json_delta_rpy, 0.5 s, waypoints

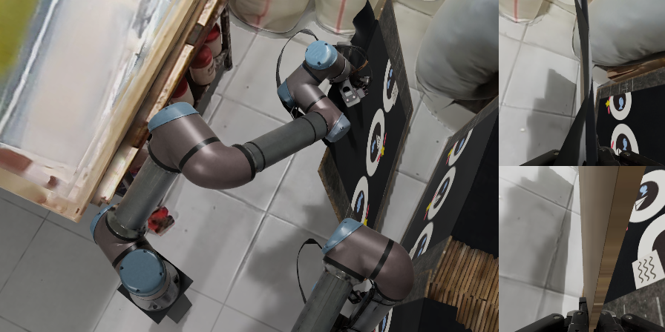R 492 -162 296, 65 -17 -74, 30 -84 45, 6. L 833 169 688, 41 -30 -86, 30 -85 44, 6. Camera -40 -90 2234, 28 22 -93, 62 -79 0

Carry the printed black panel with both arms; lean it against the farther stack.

{"right": {"position": {"x": 7.1, "y": -2.6, "z": -196.8}, "rotation": {"roll": 5.1, "pitch": -6.8, "yaw": -8.8}, "grip": 0.00}, "left": {"position": {"x": -1.4, "y": -88.6, "z": -132.7}, "rotation": {"roll": 5.0, "pitch": -6.5, "yaw": -9.2}, "grip": 0.00}}
